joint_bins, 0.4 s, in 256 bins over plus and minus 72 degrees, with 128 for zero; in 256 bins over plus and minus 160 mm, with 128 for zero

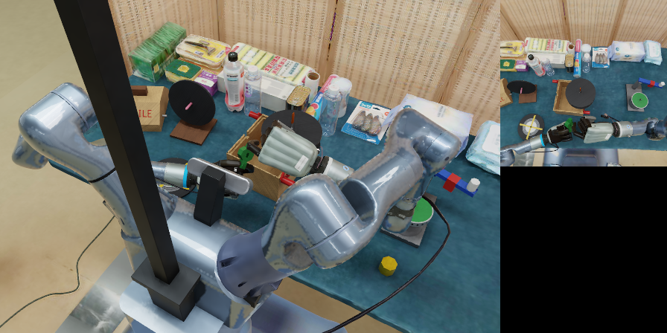R joints 71 -86 -24 -76 -114 106 -50, 281 1 280, 35 69 -63, -52 70 48, 27, tips -17 97 116, -35 118 140, -40 79 99, -55 78 85, -68 79 71. L joints -10 -101 -29 -73 -7 -52 3, 253 40 222, 10 -56 83, 54 -67 -51, 9, tips -7 100 110, 11 109 142, 17 79 86, 33 80 75, 51 81 70. Camera -310 -278 963, 58 31 -76, 47 -88 0

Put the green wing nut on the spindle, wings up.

128 128 128 128 128 128 128 83 128 128 128 128 128 128 128 128 128 128 128 128 128 128 128 125 123 128 131 127 127 126 0 128 128 128 128 128 128 128 128 128 128 128 128 128 128 128
